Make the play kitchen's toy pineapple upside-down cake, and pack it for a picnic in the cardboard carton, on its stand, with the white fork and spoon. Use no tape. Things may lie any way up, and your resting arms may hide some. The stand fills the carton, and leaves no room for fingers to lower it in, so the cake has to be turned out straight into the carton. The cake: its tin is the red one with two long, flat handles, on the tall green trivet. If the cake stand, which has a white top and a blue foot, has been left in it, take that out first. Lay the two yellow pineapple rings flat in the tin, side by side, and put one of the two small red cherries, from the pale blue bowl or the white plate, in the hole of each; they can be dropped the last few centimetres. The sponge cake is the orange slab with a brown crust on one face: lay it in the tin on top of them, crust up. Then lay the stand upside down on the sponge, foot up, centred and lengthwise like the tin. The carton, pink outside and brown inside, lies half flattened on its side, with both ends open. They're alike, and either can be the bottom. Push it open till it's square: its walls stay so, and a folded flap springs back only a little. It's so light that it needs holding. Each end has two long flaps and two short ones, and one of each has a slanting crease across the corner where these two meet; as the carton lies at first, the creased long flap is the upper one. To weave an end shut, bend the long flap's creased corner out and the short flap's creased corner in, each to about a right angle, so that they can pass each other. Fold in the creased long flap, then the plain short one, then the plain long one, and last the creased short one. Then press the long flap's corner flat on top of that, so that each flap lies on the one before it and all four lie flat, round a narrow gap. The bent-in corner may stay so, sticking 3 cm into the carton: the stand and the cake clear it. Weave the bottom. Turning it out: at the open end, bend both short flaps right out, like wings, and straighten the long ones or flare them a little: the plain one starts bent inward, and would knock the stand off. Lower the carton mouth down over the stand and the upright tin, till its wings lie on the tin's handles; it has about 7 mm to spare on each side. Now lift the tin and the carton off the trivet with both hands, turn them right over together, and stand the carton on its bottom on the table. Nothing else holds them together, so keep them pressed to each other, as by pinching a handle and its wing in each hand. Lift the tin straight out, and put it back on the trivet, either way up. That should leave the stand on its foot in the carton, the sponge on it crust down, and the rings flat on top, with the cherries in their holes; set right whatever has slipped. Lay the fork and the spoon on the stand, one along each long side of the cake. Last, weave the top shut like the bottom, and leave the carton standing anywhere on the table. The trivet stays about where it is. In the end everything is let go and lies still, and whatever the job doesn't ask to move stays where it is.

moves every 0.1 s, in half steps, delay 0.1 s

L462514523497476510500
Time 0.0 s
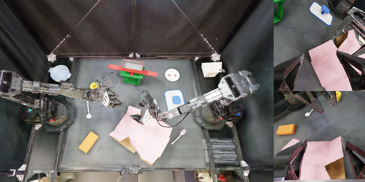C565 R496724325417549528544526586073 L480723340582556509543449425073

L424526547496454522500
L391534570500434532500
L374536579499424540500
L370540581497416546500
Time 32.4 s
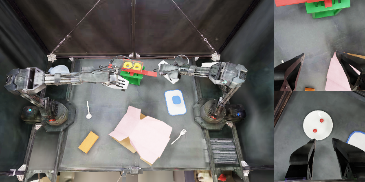C565 R557739391542585531548508413034 L473714353511595530595499468069

R531542536486542499500 L426556356478514504500
R515530515494518502500 L422558360477516506500
R508520507498508502500 L420558362479518509500
R502508502 L414560363481518511500
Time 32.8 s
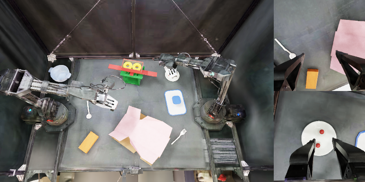C565 R563746397549586512526499403034 L460723328511598517592497460069

R500504500 L412560365481520513500
L405560369483522515500
L403562373485522517500
L417560398491518517500
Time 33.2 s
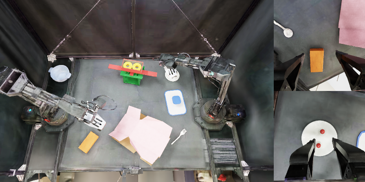C565 R563747397548587512526499403034 L444732305506600506586498449069

L433558423493516516500
L461554459497508512500
L481548483500502506500
L492532495
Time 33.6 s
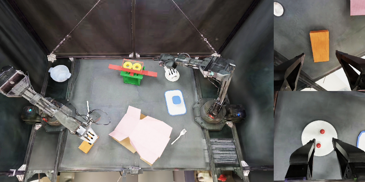C565 R563747397548587512525499403034 L434741292500600501581501441069

L494520500
L496512500
L496510502
L494510502
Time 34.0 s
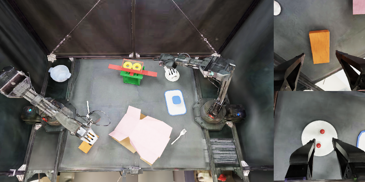C565 R563747397548587512525499403034 L434743292500600501581501441069

L494510502
L494510502
L496510502
L496510502
L496510502
L494510502
L494510502
L494510502
L496510502
L496510500
L496508500
L496508502
L496508502
L496508500
L496508500
L496508500
L496508500
L496508502
L496506500
L496504500
L498504500
